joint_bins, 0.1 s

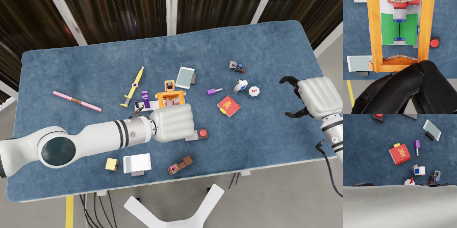R joints 19 -55 1 -110 -74 78 -20, 370 -360 177, 31 47 -83, 91 9 39, 85, tips -24 79 127, -34 149 136, -30 86 77, -42 86 60, -61 81 54. L joints -59 -71 -37 -110 45 -1 85, 320 -24 180, 2 0 -100, -2 -100 0, 17, tips 9 95 108, 33 112 139, 31 83 84, 45 84 67, 61 81 58. Camera 147 10 760, 35 -5 -93, -14 -99 0

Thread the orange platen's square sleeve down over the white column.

128 128 128 128 128 128 128 220 128 128 128 128 128 128 128 128 128 128 128 128 128 128 128 129 126 128 129 129 128 129 0 128 128 128 128 128 128 128 128 128 128 128 128 128 128 128
